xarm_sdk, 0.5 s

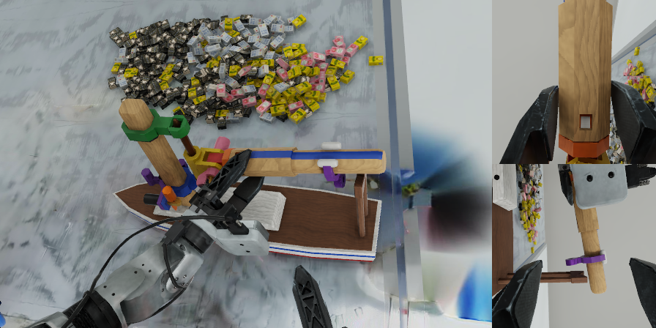R 205 -117 155, 93 35 6, -6 -1 100, 65. L 359 -37 172, 83 -55 10, 1 -17 -98, 36. Camera 0 -198 717, 53 25 -81, 14 -97 -21
right.set_servo_cartesian([204.6, -117.3, 155.2, 86.5, 1.0, 110.7])
right.set_gripper_position(673)
left.set_servo_cartesian([358.5, -36.7, 172.2, -84.0, -8.1, -124.2])
left.set_gripper_position(372)

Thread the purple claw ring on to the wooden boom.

right.set_servo_cartesian([204.6, -117.5, 155.0, 86.6, 1.0, 110.6])
right.set_gripper_position(682)
left.set_servo_cartesian([357.5, -40.6, 168.9, -86.0, -4.2, -124.0])
left.set_gripper_position(0)
